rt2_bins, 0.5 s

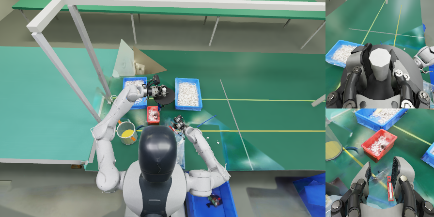R 516 -130 262, 69 65 -32, 69 -73 0, 37. L 574 -56 593, 26 -94 -21, -96 -27 0, 27. Camera -108 -20 1408, 55 -1 -84, 2 -100 2

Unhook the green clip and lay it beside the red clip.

0 121 138 196 178 78 119 175 128 128 128 128 128 128 255
